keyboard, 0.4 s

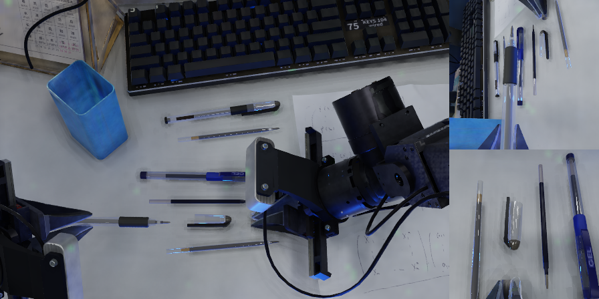R 4 701 332, -76 65 2, 3 0 100, 7. L -183 618 294, 69 47 54, -3 77 -64, 10. Camera 715, -5 85 52, 100 6 0

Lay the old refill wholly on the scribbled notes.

R> f1 s1 k1 z13 L> d1 s1 x10
